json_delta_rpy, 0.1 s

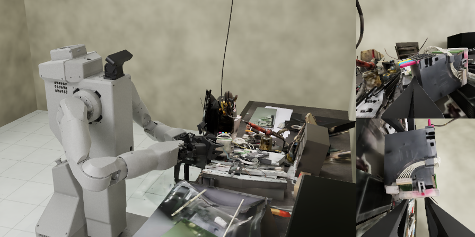R 617 48 131, 68 72 -13, 13 5 99, 31. L 580 171 114, 97 -11 21, -9 -99 -11, 0. Base. Camera 1118 -1645 920, -37 87 -34, 92 39 0

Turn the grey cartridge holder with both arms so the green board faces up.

{"right": {"position": {"x": 0.7, "y": -0.6, "z": -1.7}, "rotation": {"roll": 0.2, "pitch": -0.2, "yaw": -0.2}, "grip": 0.36}, "left": {"position": {"x": 0.2, "y": 1.1, "z": -2.3}, "rotation": {"roll": 0.1, "pitch": -0.2, "yaw": 0.3}}}
